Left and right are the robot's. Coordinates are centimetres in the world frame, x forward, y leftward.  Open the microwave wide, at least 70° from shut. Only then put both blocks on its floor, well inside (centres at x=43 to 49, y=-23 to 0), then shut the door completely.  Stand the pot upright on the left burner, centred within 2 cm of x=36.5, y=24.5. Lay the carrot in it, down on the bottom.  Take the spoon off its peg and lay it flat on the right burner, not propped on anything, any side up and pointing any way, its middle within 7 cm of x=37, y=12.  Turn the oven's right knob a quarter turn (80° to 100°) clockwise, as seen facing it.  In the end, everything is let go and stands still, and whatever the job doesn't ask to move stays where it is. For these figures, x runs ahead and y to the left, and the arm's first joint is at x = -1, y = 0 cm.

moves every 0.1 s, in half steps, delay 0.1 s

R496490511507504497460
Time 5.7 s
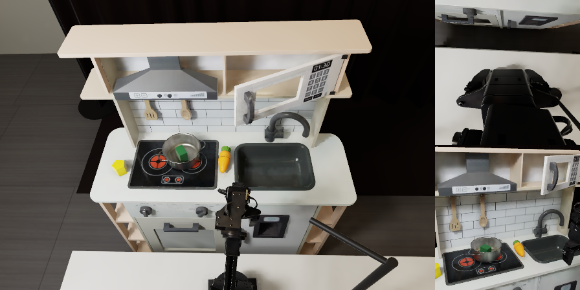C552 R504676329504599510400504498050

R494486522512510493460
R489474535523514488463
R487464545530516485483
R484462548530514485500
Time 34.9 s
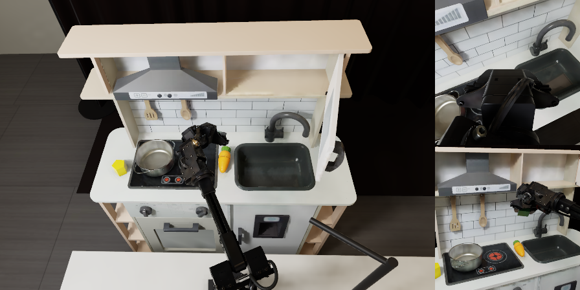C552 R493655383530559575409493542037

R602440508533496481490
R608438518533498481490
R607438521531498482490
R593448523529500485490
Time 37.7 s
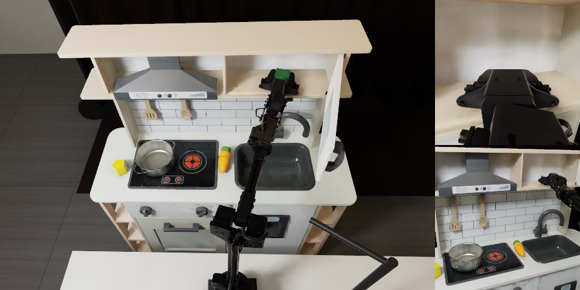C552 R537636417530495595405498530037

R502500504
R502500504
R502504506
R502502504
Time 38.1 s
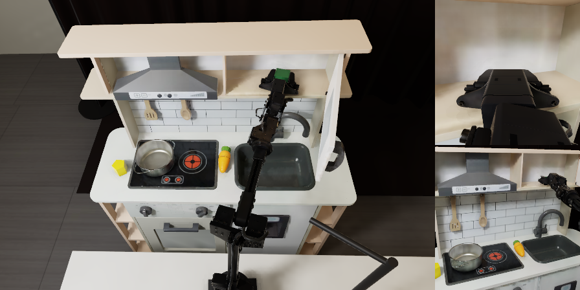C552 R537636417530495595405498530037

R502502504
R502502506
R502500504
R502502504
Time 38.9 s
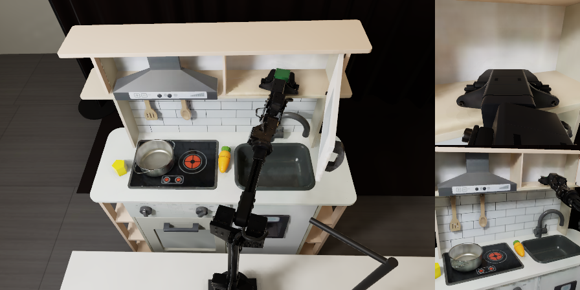C552 R537636417530495595405498530037

R502500504
R502502504
R502502504
R502502506
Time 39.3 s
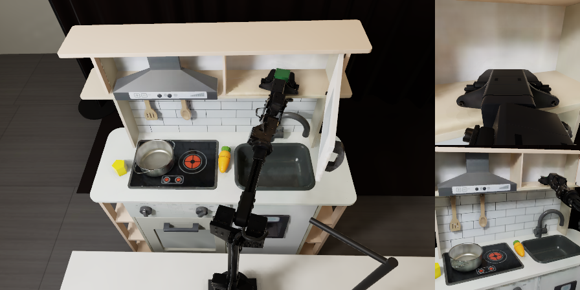C552 R537636417530495595405498530037

R502502504
R502502504
R502502504
R502500504
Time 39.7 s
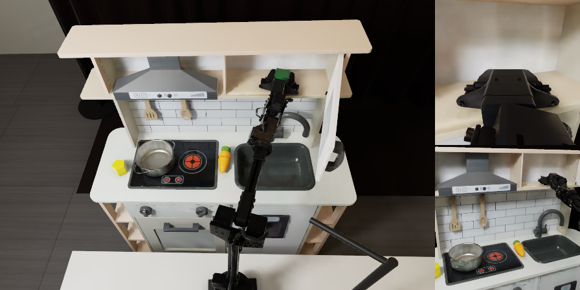C552 R537636417530495595405498530037

R502500504
R502502504499500498514
R501502502499500498514
R493498479499500498510
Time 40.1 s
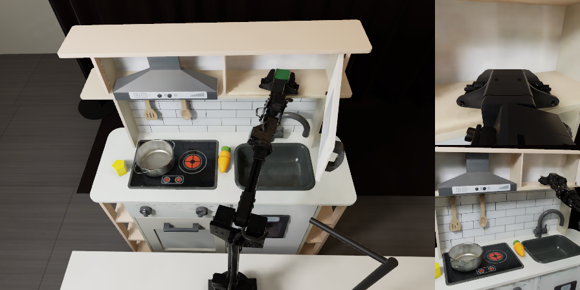C552 R537636417530495595405498530044

R485494454
R478496435
R475490428
R474490431
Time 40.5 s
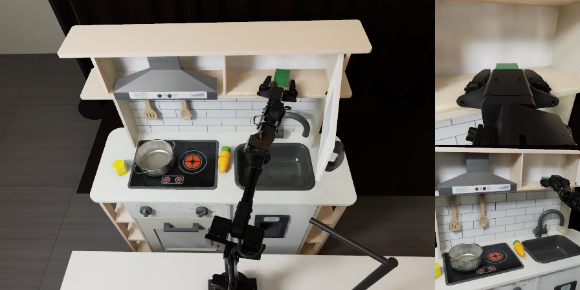C552 R535637409531497595405499531049

R469498435496496500500
R465506435489496500500
R470504450489496500500
R468518457478498501500
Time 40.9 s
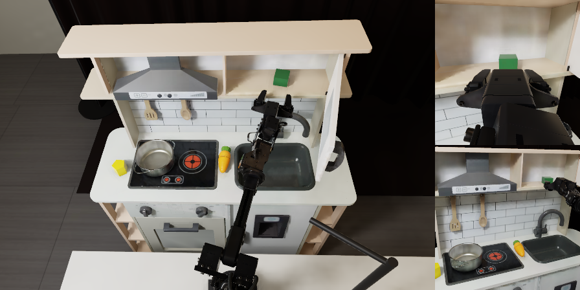C552 R530638396530500595405499530049

R463536459468498503500
R456546458464494503500
R456544458465494504500
R456546465463494505500
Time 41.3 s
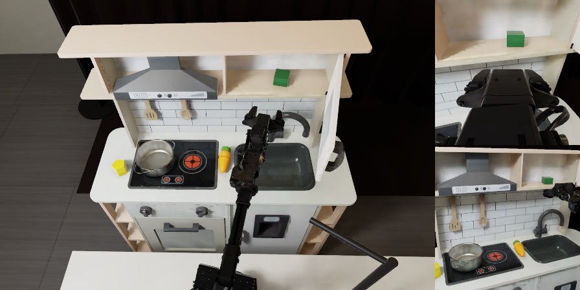C552 R524645389528521594404501528049

R456548469461494506500
R458552483461494506500
R457554497463494505500
R457556512461494506500
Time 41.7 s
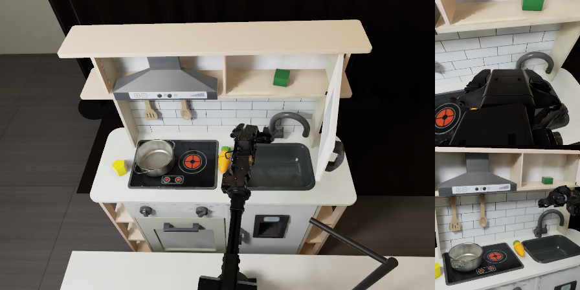C552 R515655383523546586403501525049

R459558522460494504500
R462562532459494505500
R461564530459494507500
R459564531459494507500
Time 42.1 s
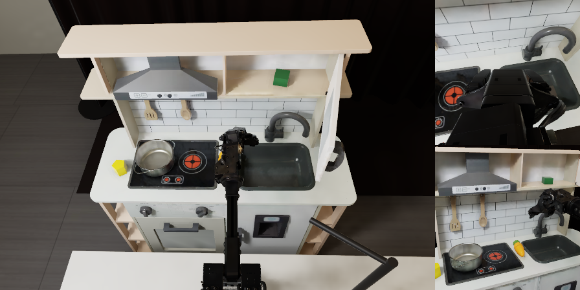C552 R508665386517567572402503521049

R456566530457494508500
R458566529458494509500
R464562527462494508500
R475546517474496505500
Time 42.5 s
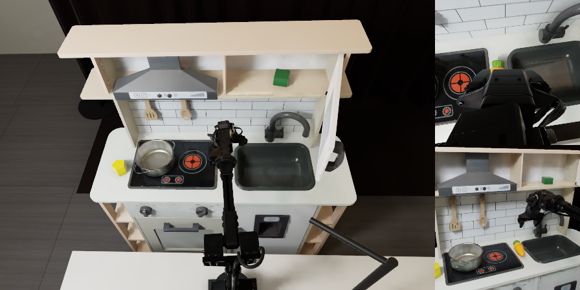C552 R501676391511584552402502518049

R482540514477496503500
R488536512477496503500
R488538512477496503500
R491534508481496502500
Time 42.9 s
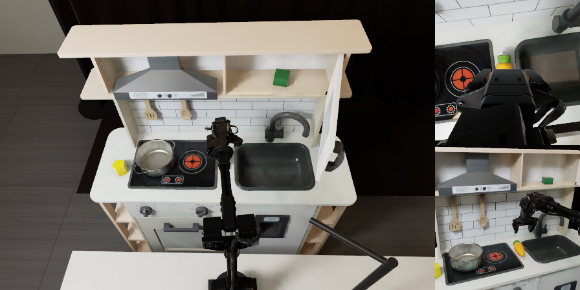C552 R498683394508591540401501517049

R493524505487496501500
R493518505489496500500
R498516505489498500500
R500520504487498501500
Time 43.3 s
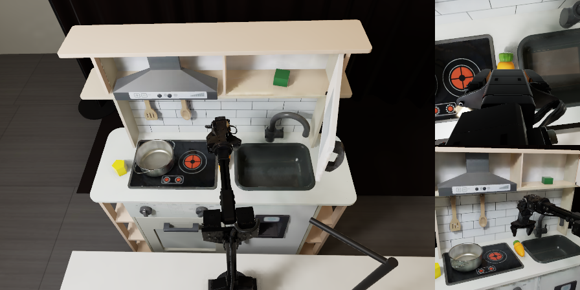C552 R497687395506594534401501517049

R500520504488498503500
R502520504490498502500
R502516504491498500500
R501510502493498499500
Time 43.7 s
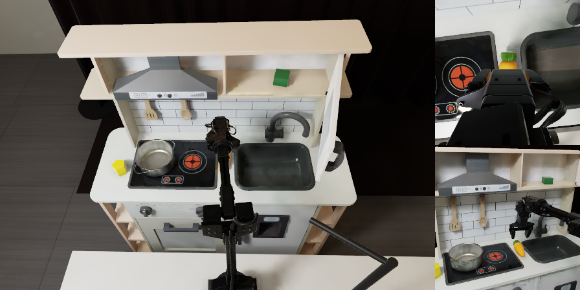C552 R496690396505596529401500515049

R501506502
R500506500
R498504501
hold
R500504500
R500518500
R500534500
R500544500
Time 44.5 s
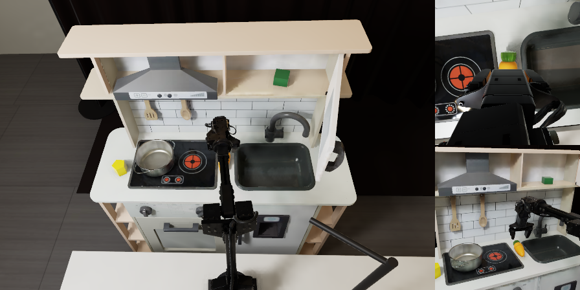C552 R496691396505596528401500515049

R499548498
R499542498
R502534499
R502522499
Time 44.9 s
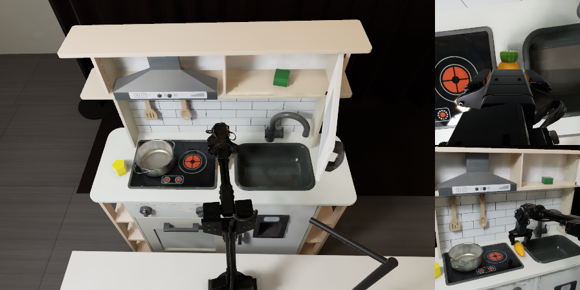C552 R496697396504596527401500515049

R500520500
R500522500
R499526498
R502526499
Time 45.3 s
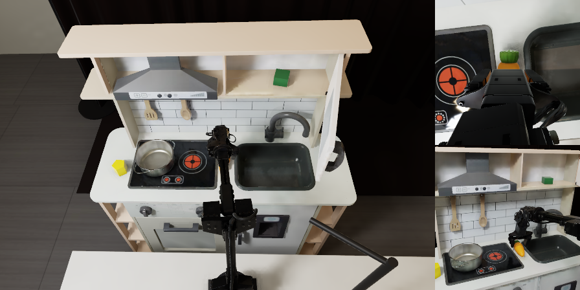C552 R496700396504596527401500515049

R502524499
R502520499
R502516499
R502510499
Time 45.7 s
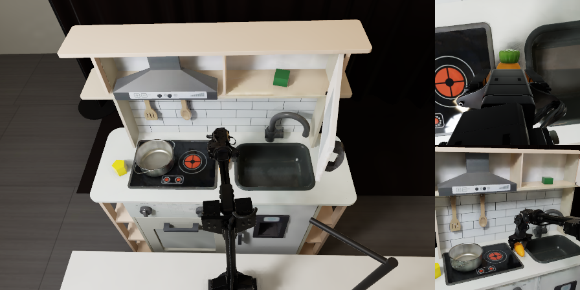C552 R496703396504596527401500514049

R502510499
R500510500
R502510499
R502510499
R502508499
R501510497
R502508499
R502504499
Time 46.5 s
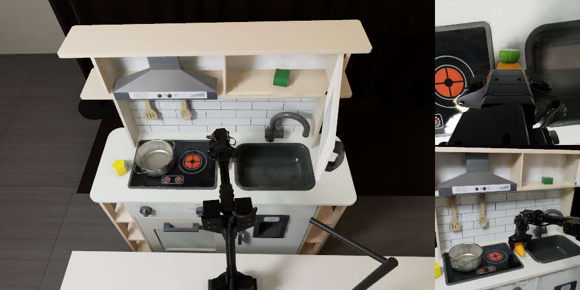C552 R496703396504596527401500514049

R502506499
R500504500
R500504500
R500504500
R500506500
R502506499
R503504501
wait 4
R500502500500498500473
R500500500500500500473
R500502500498500501484
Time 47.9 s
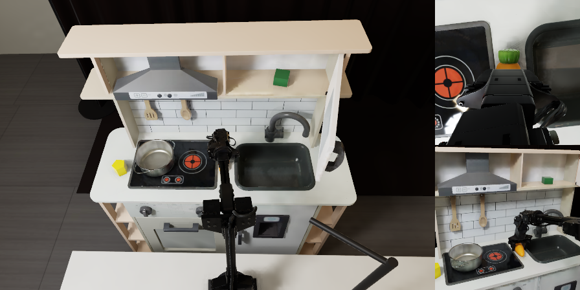C552 R496704396504596526401500514037

R500500500500500500487
R500500500500500500487
R500500500500500500487
R500474500
R500448500
R489422500
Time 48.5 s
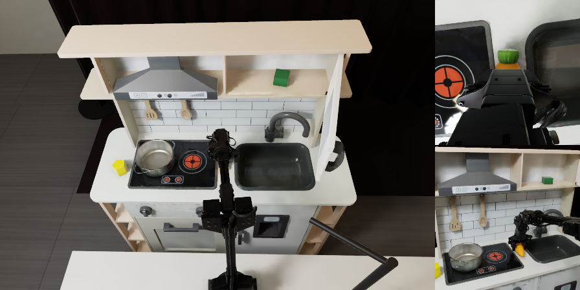C552 R496703396504597525401501515036

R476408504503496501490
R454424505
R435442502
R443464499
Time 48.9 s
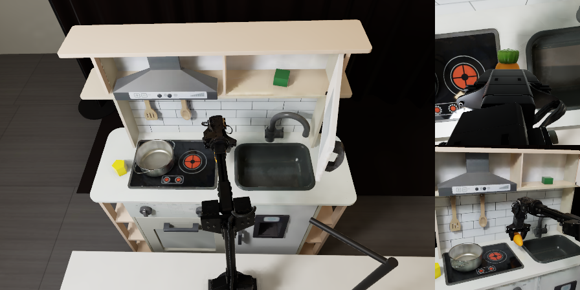C552 R492691397504597524401500514031

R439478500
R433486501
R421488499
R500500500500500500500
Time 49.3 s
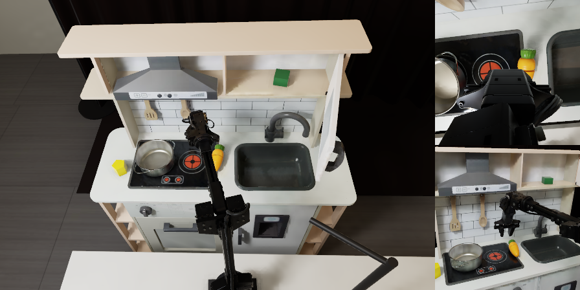C552 R479685397502596527401498514023

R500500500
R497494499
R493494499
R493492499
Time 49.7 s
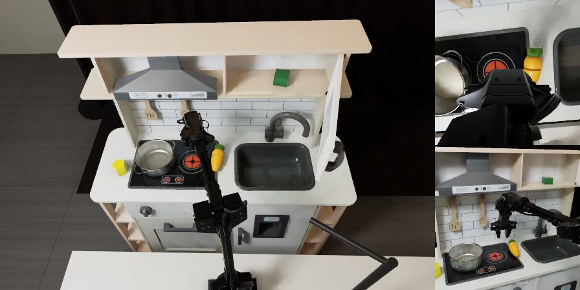C552 R478686397503597525401499514023

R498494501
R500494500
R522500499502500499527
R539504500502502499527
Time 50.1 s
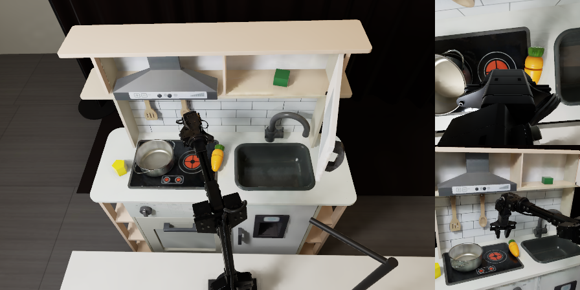C552 R477686397503597525401499514028

R542508501502502499516
R536504502
R528500499
R523498499
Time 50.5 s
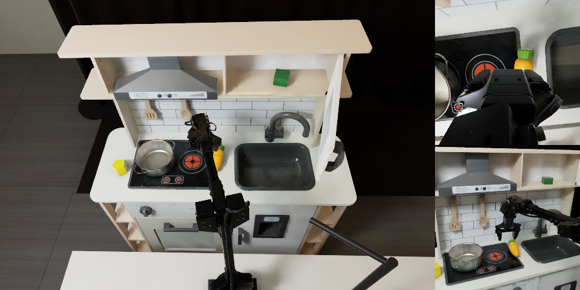C552 R483690397504597524401501515049

R523496499
R519498498
R517496499
R517498499
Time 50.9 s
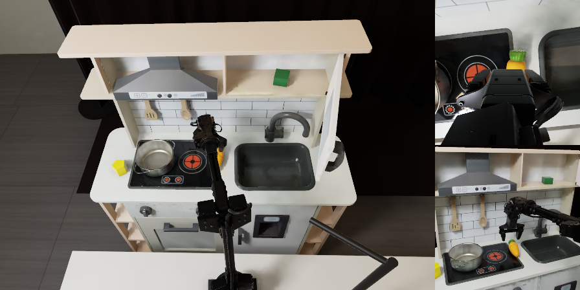C552 R487691397505597524401501515049

R517498499
R514496498
R508494499
R504492498
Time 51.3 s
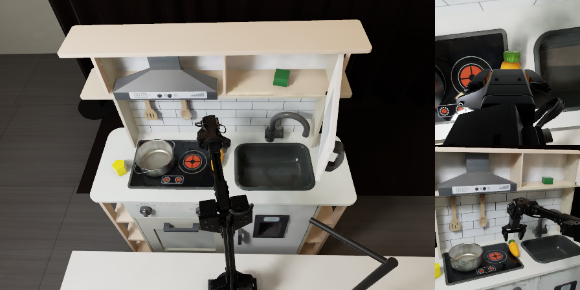C552 R490692397505597524401501515049

R499492498
R499492498
R501492497
R501492497
R499490498
R502492499
R499492498
R499492498
R502492499
R502492499
R499492498
R499492498
R500490500
R502492499
R499492498
R499492498
R502492499
R502492499
R499492498
R499492498
R502492499
R502492499
R499492498
R500506500
R504520498
R503528497
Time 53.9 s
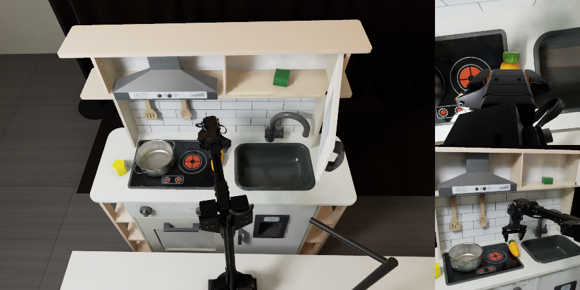C552 R490693398505597525401501515049

R503528497
R504522498
R501518497
R502510499
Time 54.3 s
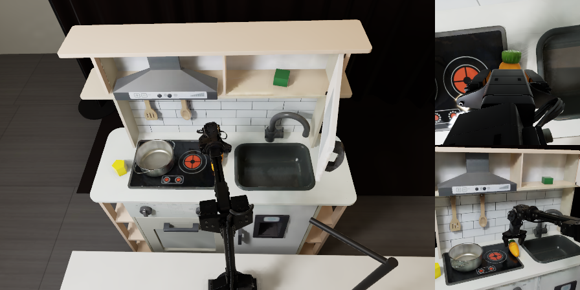C552 R490699397504596526401501514049

R502506499
R500510500
R502514499
R502510499
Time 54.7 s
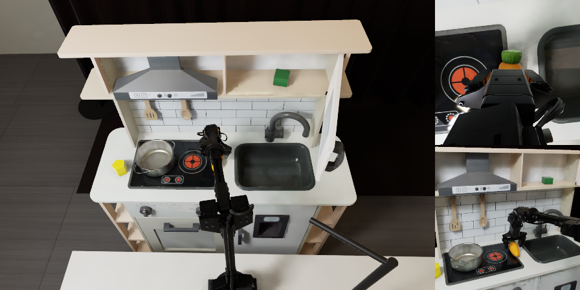C552 R490700397504596527401500514049

R502514499
R502508499
R502504499
hold
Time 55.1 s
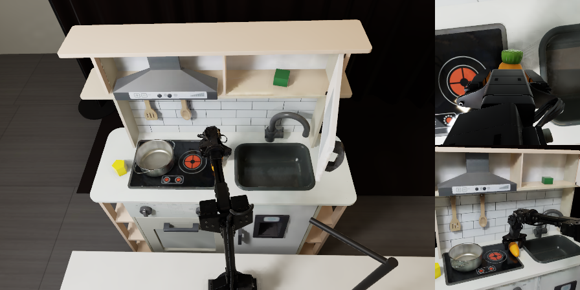C552 R490702397504596527401500514049

hold
R502502499500502500473
R502502499500502500473
R503500501500500500484
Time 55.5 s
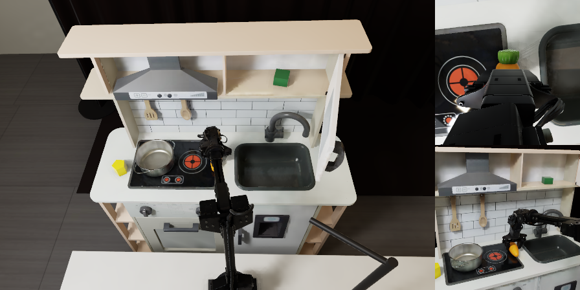C552 R490702397504596527401500514037

R500500500500500500488
R502500499500500500488
R500500500500500500488
R502472499
R500444500
R486420502
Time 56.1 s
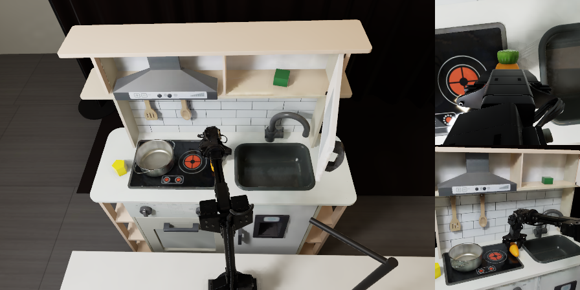C552 R490701397504597526401501514036

R468410503504498500490
R448432501
R428456501
R429468498
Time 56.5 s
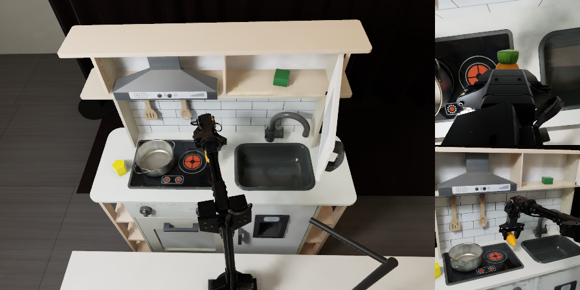C552 R485689397504597526401500515036

R432480499
R430490500499496498490
R423494499
R445494498
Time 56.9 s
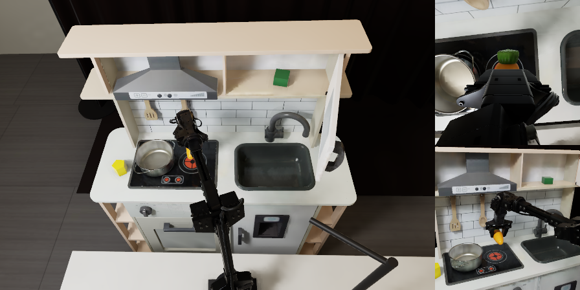C552 R471685397502596527401498514036

R443496499
R436492499
R423494499501496497490
R442498497499494498490
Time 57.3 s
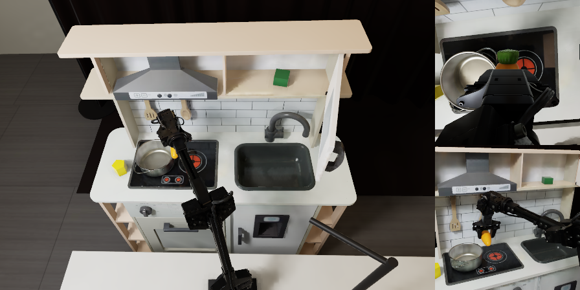C552 R459684397502596527401498513036

R445502498
R436502499
R446504502
R455524496
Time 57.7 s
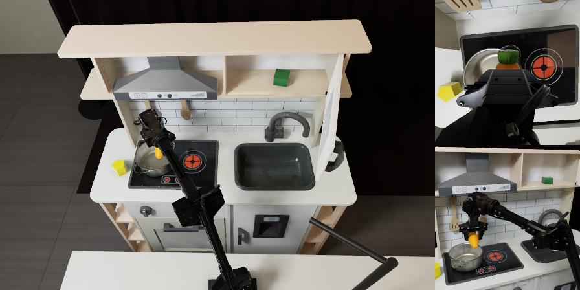C552 R448684397501596527401498512036

R469540498
R484526498
R493528499
R497532499
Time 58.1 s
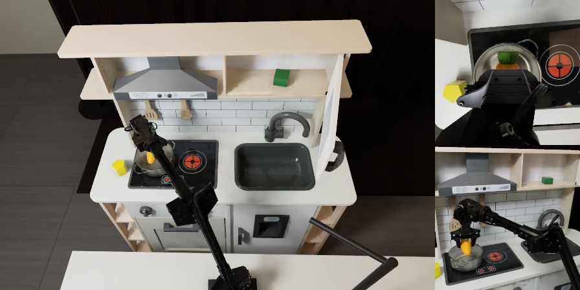C552 R442690397501597526401499511036

R501530497
R500520500
R500510500
R500508500
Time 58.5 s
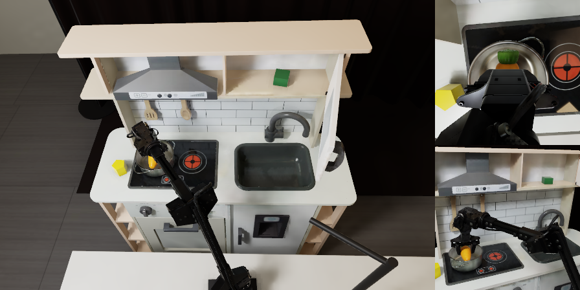C552 R442696397502597525401499511036

R502508499
R500510500
R500510500
R500510500
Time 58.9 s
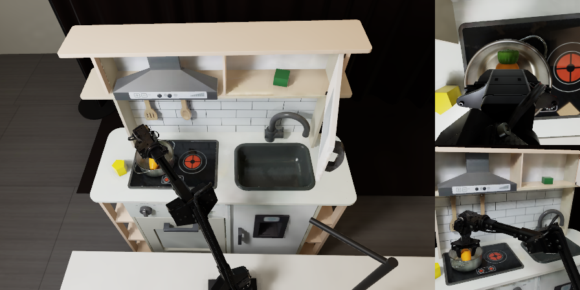C552 R442699397502597525401499511036

R500506500
hold
R500496500
R500494500
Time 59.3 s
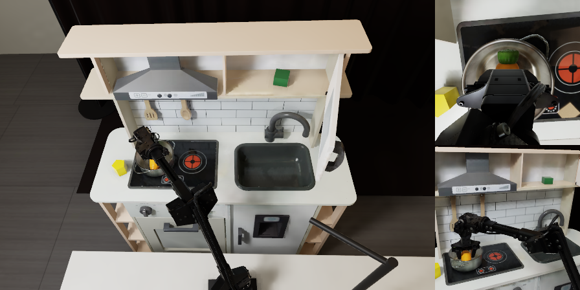C552 R442701397502597525401499511036

R500494500
R500494500
R500494500
R498492501
R500494500
R500496500
R498494501
R499494503
R501492502
R500492500
R498492501
R500492500
R500494500
R498494501
R498494501
R500496500
R500492500
R500492500
R498494501
R498494501
R500494500
R500492500
R500494500504500498515
R498492501504500498515
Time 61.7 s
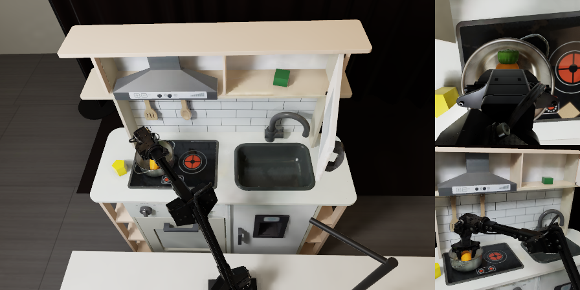C552 R442701397502597525401500511037

R498474501502500499511
R500454500
R507430495504494498500
R515418494504490500500
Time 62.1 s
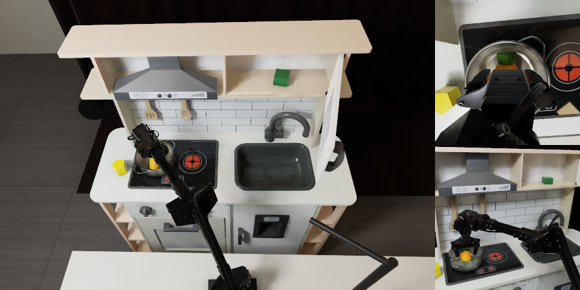C552 R443697397503597525401500512049

R499426483504480500500
R480432474507472501500
R457456471505470502500
R432474469503468503500
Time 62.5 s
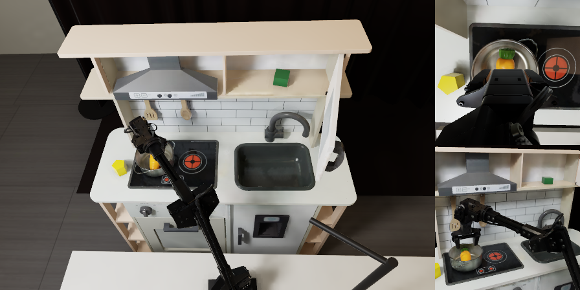C552 R442687395501596527400502498049

R441484474503474503500
R439490474503476501500
R431500476500474500500
R429502476500474500500
